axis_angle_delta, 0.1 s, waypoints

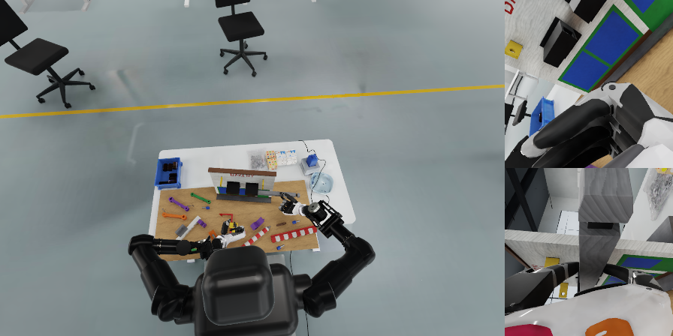R 473 -181 193, 78 63 1, 6 -6 -100, 19, tips -24 124 188, -26 165 195, -32 130 140, -50 131 137, -69 135 136. L 335 70 170, 93 8 -36, -24 -59 -77, 28, tips 25 123 190, 26 171 195, 33 132 138, 50 134 137, 68 137 134. Camera 8 -25 1314, 49 -1 -87, -2 -100 0

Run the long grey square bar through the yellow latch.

right position: 0.0 0.1 0.0; rotation: 0.57 0.21 0.79 0.6; gripper: 0.0; thumb: 0.0 0.0 0.0; index: 0.0 0.0 0.0
left position: 0.0 -0.1 0.1; gripper: 3.4; thumb: 0.0 0.1 0.0; index: 0.0 -0.2 -0.1
